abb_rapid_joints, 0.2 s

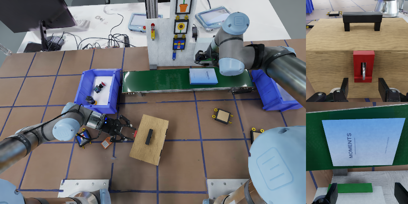R joints 86 -68 93 -134 -89 -181, 702 -290 189, 31 -1 -95, 5 100 0, 86. L joints -75 -99 -133 -80 43 143, 333 121 101, -25 -83 -50, -96 29 0, 50. Camera 183 -26 814, 41 5 -91, -1 -100 -6
T_ROB_R: MoveAbsJ [86.1,-68.0,93.2,-133.8,-89.4,-181.3], vmax, fine, tool0;
T_ROB_R: g_MoveTo 86.0;
T_ROB_L: MoveAbsJ [-74.7,-98.8,-133.3,-80.2,43.0,142.9], vmax, fine, tool0;
T_ROB_L: g_MoveTo 50.1;

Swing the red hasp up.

T_ROB_R: g_MoveTo 86.7;
T_ROB_L: MoveAbsJ [-76.5,-99.6,-134.6,-76.5,41.9,140.8], vmax, fine, tool0;
T_ROB_L: g_MoveTo 50.0;
